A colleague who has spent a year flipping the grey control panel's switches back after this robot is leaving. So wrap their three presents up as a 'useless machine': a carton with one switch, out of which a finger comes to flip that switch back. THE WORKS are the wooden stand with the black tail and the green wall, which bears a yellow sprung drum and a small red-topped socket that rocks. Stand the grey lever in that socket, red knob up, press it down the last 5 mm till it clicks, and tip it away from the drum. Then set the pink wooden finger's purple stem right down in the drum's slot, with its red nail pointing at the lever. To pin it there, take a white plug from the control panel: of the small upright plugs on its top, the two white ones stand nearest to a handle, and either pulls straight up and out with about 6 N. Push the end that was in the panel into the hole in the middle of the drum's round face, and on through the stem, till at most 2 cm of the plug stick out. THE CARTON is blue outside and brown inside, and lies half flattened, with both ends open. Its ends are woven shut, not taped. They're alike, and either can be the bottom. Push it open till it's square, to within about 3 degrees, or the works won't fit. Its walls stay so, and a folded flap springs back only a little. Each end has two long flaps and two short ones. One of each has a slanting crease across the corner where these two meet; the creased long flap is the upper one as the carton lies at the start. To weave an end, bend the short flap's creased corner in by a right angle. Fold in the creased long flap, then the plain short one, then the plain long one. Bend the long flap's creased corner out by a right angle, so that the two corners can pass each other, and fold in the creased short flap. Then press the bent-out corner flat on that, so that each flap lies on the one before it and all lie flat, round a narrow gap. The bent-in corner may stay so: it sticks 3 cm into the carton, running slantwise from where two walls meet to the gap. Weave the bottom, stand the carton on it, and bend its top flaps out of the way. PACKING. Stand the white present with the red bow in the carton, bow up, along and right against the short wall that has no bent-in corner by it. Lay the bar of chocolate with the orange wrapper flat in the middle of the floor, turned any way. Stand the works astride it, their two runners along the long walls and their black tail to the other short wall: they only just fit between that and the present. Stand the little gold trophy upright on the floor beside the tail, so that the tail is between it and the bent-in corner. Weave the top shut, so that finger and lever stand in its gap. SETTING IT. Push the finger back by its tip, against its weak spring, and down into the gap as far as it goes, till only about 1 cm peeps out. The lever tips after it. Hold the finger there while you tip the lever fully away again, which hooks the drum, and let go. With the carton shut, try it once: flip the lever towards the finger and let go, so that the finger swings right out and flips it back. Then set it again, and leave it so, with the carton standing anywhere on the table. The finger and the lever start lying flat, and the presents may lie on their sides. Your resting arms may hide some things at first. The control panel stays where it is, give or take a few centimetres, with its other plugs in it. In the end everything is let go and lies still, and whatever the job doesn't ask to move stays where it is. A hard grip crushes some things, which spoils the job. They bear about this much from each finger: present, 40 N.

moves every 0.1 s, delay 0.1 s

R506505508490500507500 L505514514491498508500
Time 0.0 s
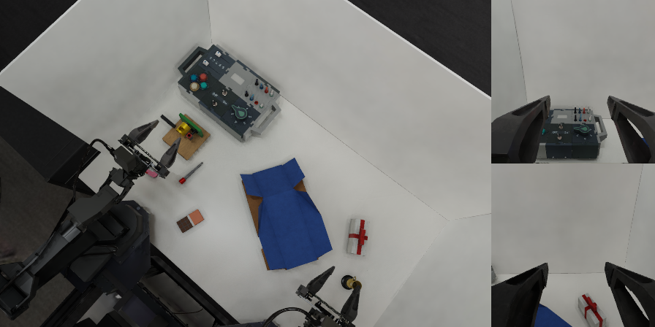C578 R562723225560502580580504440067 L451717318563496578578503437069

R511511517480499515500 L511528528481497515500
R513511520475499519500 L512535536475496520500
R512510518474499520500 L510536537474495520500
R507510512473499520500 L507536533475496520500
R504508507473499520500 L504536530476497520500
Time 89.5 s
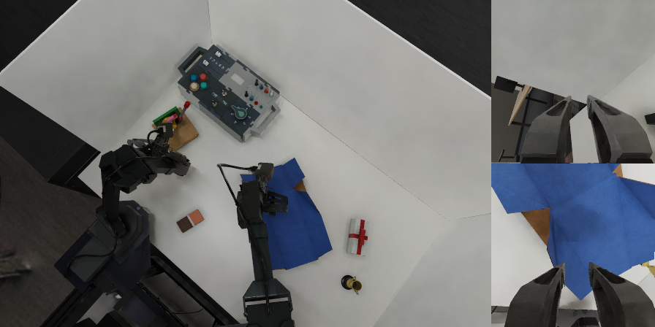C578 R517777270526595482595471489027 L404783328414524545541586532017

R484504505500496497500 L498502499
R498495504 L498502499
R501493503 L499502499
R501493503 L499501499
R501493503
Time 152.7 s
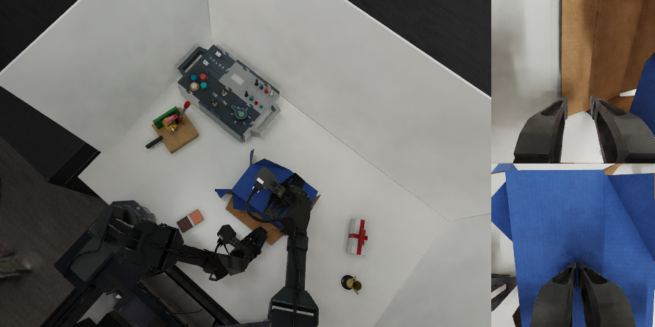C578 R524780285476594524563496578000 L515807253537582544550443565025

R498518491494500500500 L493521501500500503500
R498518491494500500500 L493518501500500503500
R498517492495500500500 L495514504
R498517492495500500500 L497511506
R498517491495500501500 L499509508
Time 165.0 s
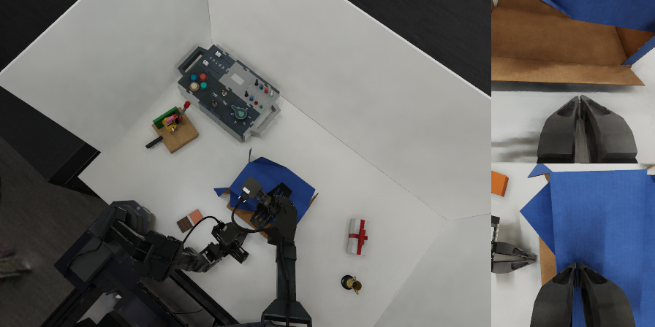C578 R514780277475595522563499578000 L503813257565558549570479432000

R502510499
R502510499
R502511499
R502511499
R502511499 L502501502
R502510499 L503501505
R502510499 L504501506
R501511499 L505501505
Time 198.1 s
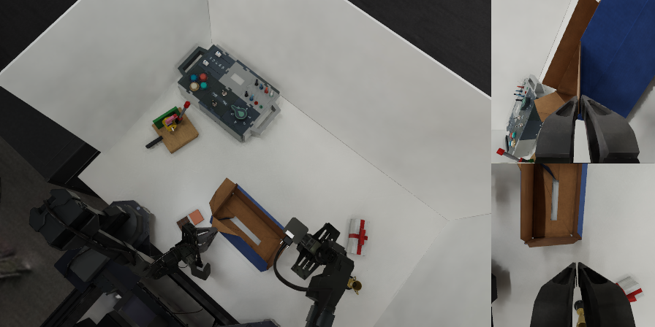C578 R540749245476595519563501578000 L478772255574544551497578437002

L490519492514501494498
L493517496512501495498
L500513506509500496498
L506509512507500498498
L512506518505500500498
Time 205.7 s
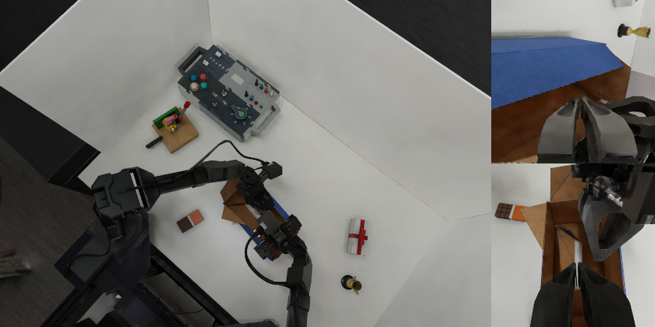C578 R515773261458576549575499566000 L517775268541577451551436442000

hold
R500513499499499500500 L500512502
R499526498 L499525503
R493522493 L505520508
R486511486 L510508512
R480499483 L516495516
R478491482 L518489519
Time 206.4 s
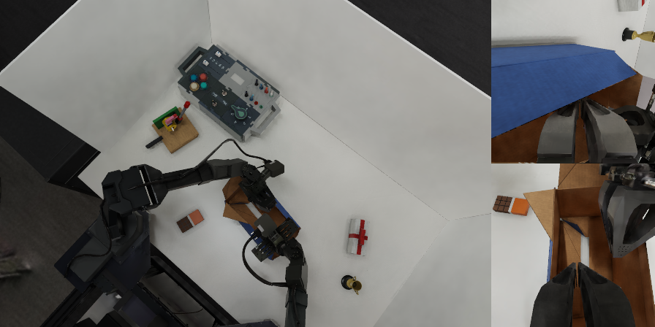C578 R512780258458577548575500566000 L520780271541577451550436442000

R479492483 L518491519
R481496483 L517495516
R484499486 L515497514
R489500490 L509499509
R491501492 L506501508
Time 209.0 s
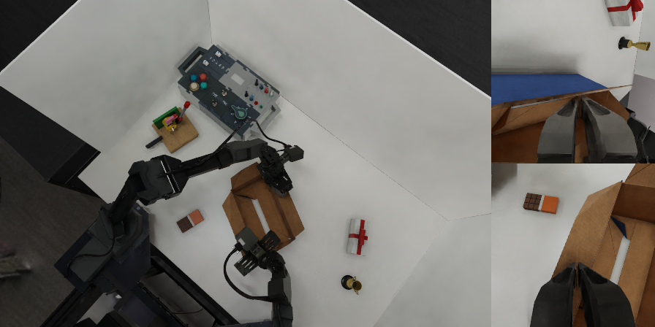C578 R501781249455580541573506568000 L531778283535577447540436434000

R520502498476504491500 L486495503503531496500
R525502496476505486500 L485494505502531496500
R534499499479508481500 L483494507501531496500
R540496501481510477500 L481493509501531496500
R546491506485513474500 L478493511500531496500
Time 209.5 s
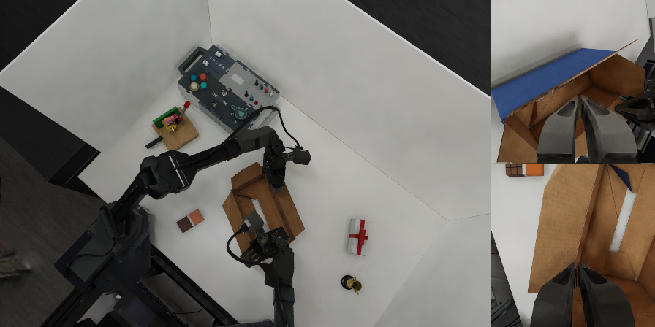C578 R510783245472595511582518555000 L525776286514578439500438422000

R549488509489515473500 L477491512499531496500
R534490510495510482500 L472494513498525498500
R518493509500504491500 L468496514498520499500
R507495508502501497500 L461501513499512499500
R504495509503501499500 L455505513499505500500
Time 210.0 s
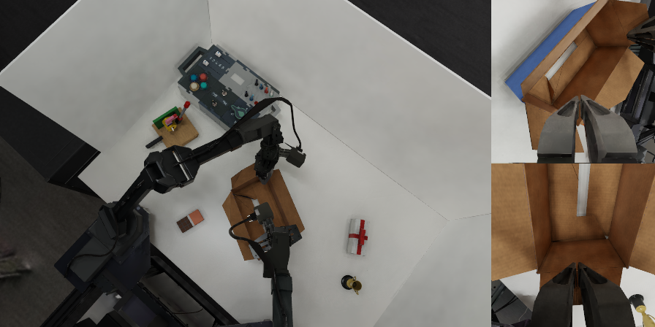C578 R523781245499600497591502541000 L513774293493577436468438428000

R504495509503501499500 L469500507
R504496508503502499500 L485495502
R503497507 L496494496
R502498504 L499494493
R502499502 L499494493
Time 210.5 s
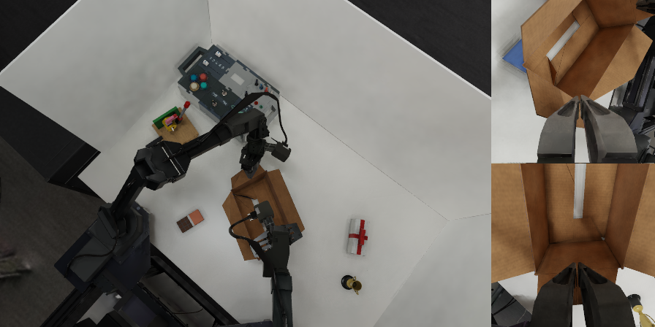C578 R523780247500600499592501540000 L504776297492577436469437429000

L499493494
L500495494
L500497496
L500498498
hold
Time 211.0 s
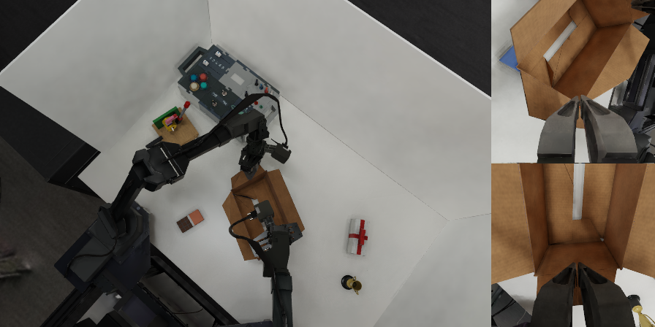C578 R523780247500600500592500540000 L504775296492577436467438429000

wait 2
R506499492 L497505505
R510499484 L494509511
R509500484 L494508510
R508501483 L494509511
R506503483 L495509509
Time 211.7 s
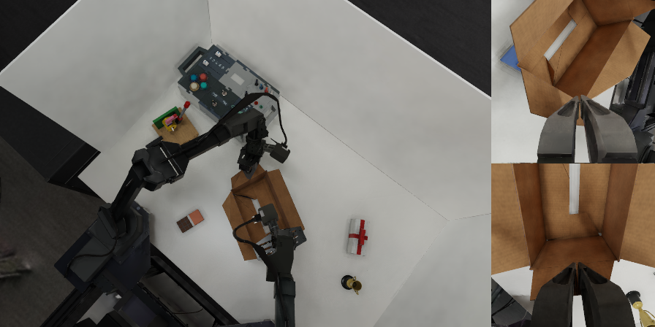C578 R526779244500600500592500538000 L503775297492577436465438430000

R507503482 L495509508
R505502487 L496509507
R503504488 L496509506
R503505488 L496510506
R504506487 L496510507
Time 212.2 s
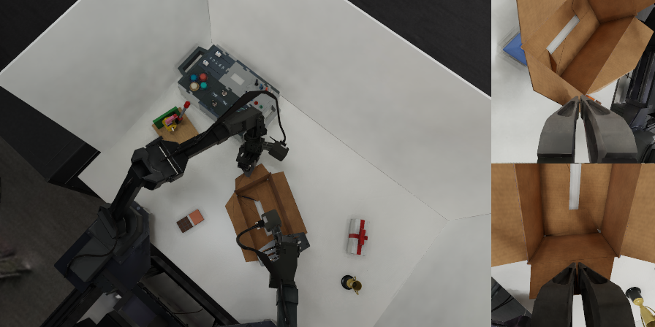C578 R528780240500600501592500539000 L503775298493577437464439430000

R504506488 L495510508
R504506487 L495511507
R503505488 L495511507
R502504490 L496511506
R501504492 L496511505
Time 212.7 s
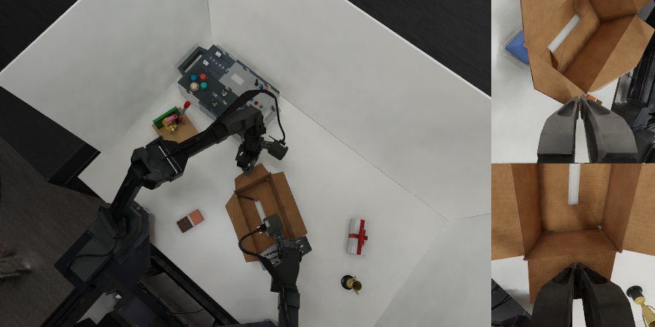C578 R530781238500600501592500539000 L502776299493577437464439429000

R500504492 L497510505
R500503493 L496510505
R500503493 L497508504
R500503493 L499505502
R500502495 L499502501
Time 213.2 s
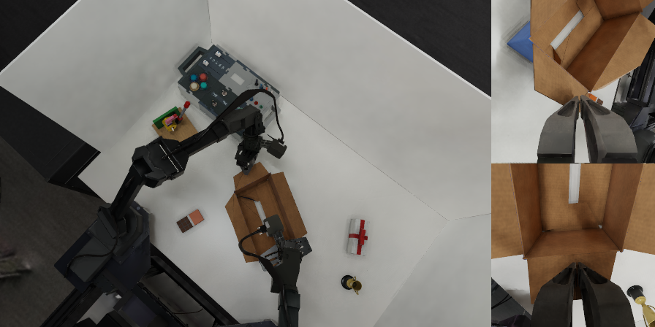C578 R530782237500600501592500539000 L501778300492577436466438430000

R500502497
R500501498
hold
hold
hold
R509503519500502500500 L500501492507495506500
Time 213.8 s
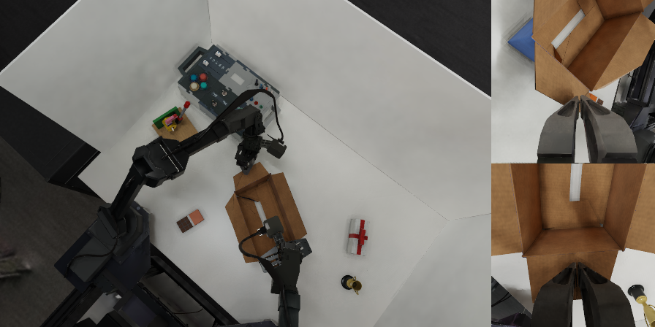C578 R530782236500600500592500539000 L501778300492577436466438429000

R519506538500504500500 L499503486514489512500
R520519539500505500500 L500500480520486514500
R515530530501503500500 L502495476523486512500
R506523518 L501493477524485509500
R503510512 L500493479525484507500
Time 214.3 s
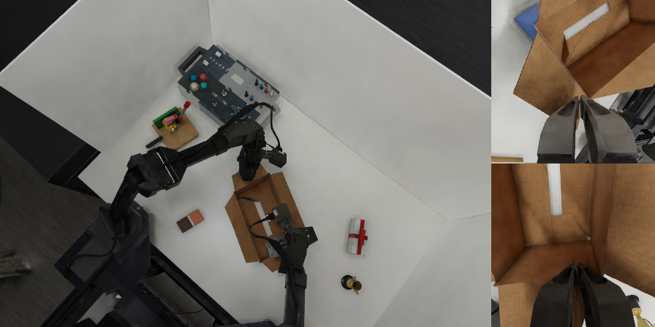C578 R536790245499600498594501535000 L500781295486587453492451413000

R501501509 L499492482525483503500
R501498508 L498492482525482501500
R501498507 L498490482525481497500
R500498507 L499489482524481494500
R500499505 L500498484520486493500
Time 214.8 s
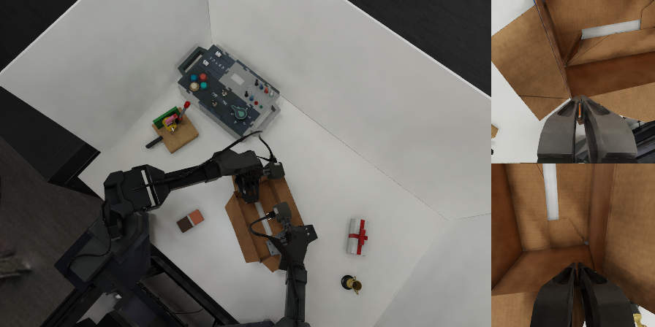C578 R536791247499600499594501535000 L498780287490598483523486404000

R500499504 L501507487515489492500
L501524493509494495500
L502536498505498497500
L502527500502499498500
L501515499
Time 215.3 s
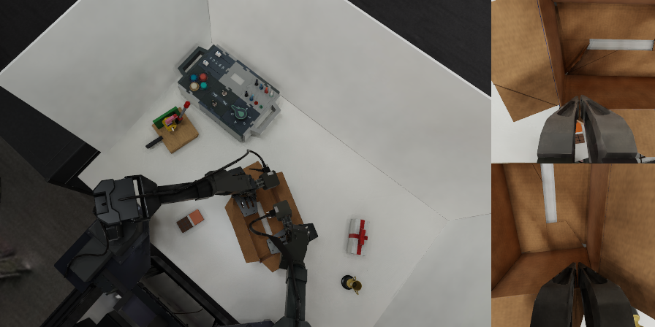C578 R536791248500600500594500535000 L498788283498600499533499406000

L501504499
L501502498
L501502499
L501502499
L501502499
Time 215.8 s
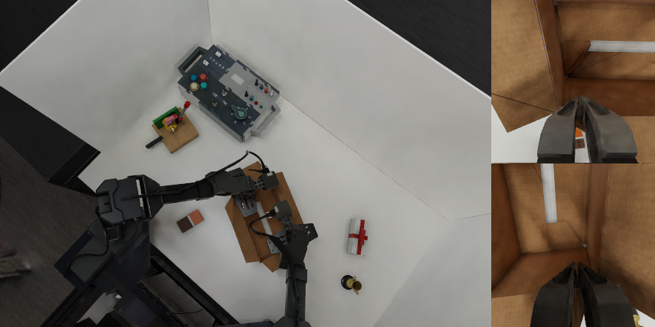C578 R536791248500600500594500535000 L498790283499600499534499406000

hold
hold
hold
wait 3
R506498503500496500500 L494501501501496500500
R512496506500492500500 L489503502501492500500
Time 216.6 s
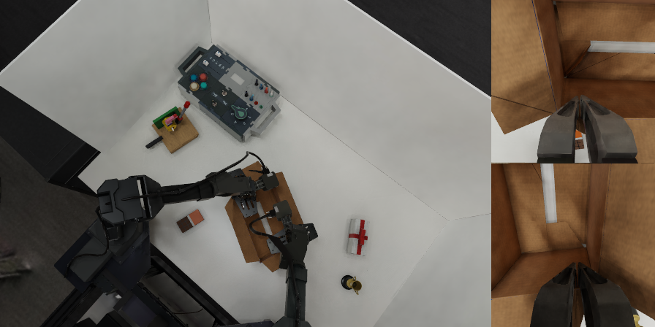C578 R536791248500600500593500536000 L498790283498600499535500406000

R515496513500487500500 L488502498501486500500
R516499517500484500500 L490498495501483499500
R514499521500483500500 L492495492501482498500
R513499522500482500500 L493495489501482498500
R510500520500483500500 L495495489500483498500
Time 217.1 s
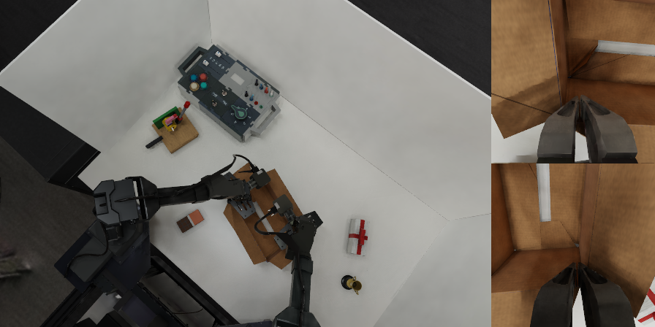C578 R542790255500600500582500557000 L493792280497600500556501417000

R509500518500486500500 L496496490500485499500
R507500515500489500500 L498495492500488499500
R505499509500494500500 L499495496500493499500
R504499507500495500500 L499496496500495499500
R504498507500494500500 L499496496500494499500
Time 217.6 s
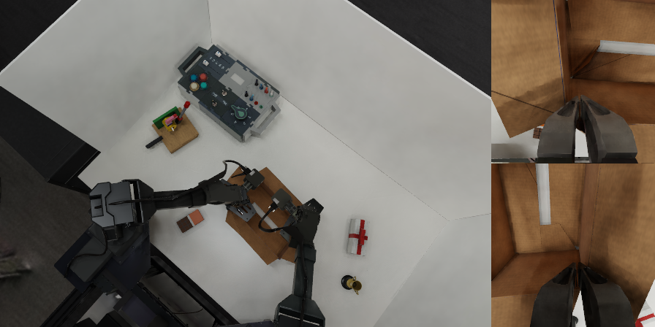C578 R544790262500600500570500572000 L492792277497600500571502430000

R504499508500494500500 L499496496500493499500
R504498508500494500500 L499496495500493499500
R504499508500494500500 L499495496500493498500
R504499507500495500500 L499496496501494499500
R503499504 L500496498500497499500
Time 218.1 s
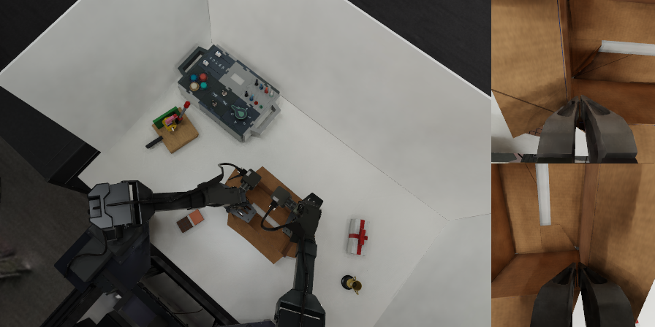C578 R545790265500600500562500578000 L491792275498600499578501438000

R502498502 L500496499
R501498501 L500496500
R502498500 L499497501
R502498500 L500496501
R502498499 L500497501
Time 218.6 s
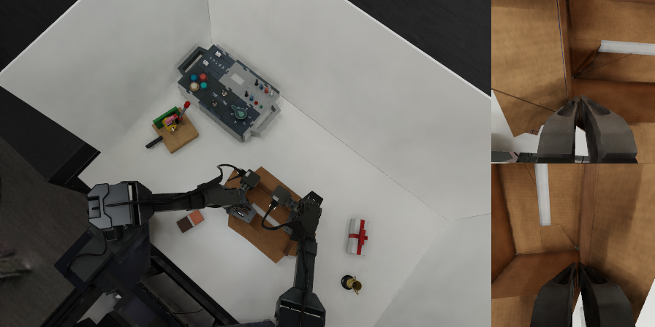C578 R546790266500600500561500579000 L491792274498600499579501439000

R501498500
R501498500
R501498501
hold
R502499498 L500499498
R503499495500501500500 L501498497
R505498493 L501498496500501500500
R504498492500502500500 L501498496
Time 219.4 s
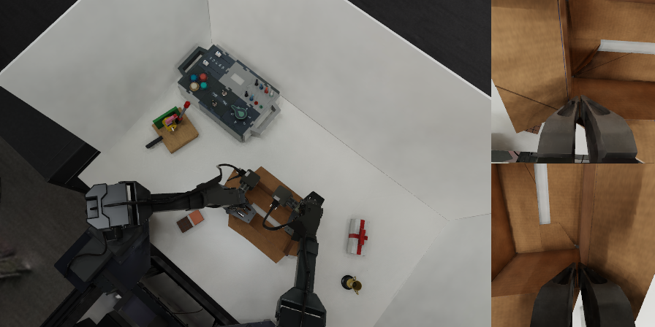C578 R547790266500600499561501579000 L491791274498600499579501439000

R504498494 L500498497
R503498495 L498498498
R503499496 L497499499
R503499496 L496500499
R504499496 L496500499
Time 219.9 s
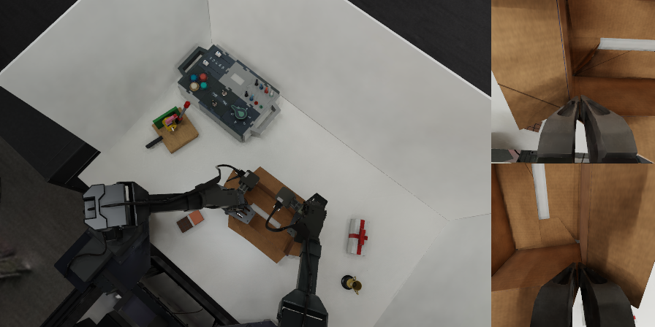C578 R549790264500600499562500578000 L490790274498600499579501438000

R504499496 L496501499
R506499496 L495501500
R507499496 L494501500
R506499496 L495502500
R506499496 L497502500
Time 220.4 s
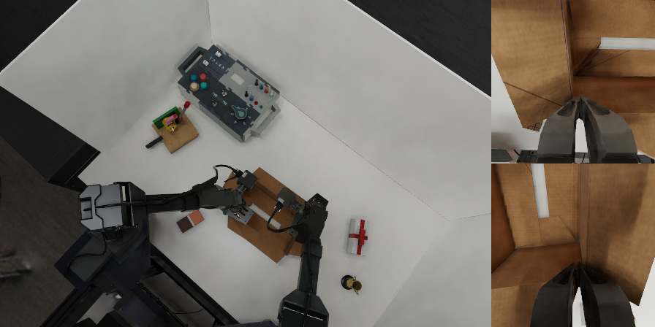C578 R549790264500600500561501579000 L489790273500600499579500438000

R500500500500500500500 L500500500
hold
hold
hold
hold
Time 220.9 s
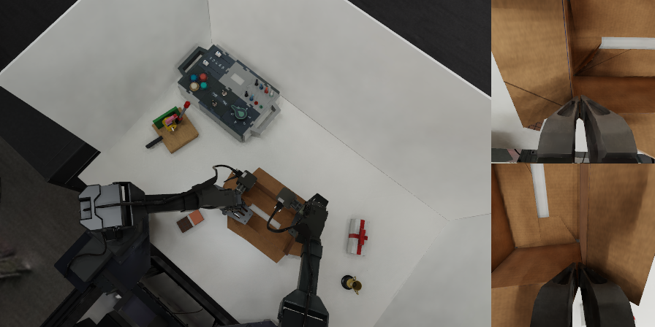C578 R549790264499600500561501579000 L489790273499600499579500438000

R502500499 L499500500
R504500499 L497501501
R504499500 L498501501
R503500499 L498500501
R503500500 L498500501
R503500499
R503500500 L498501501
R503500499
R503500500 L498501500
R503500499 L498501501
R502500499
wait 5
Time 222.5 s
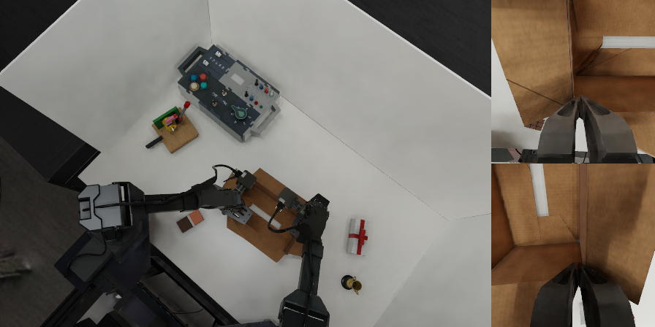C578 R550790264500600500561501579000 L488790273499600499578500438000

hold
R501500500 L499500500
R502500500 L498500500
L498500500
hold
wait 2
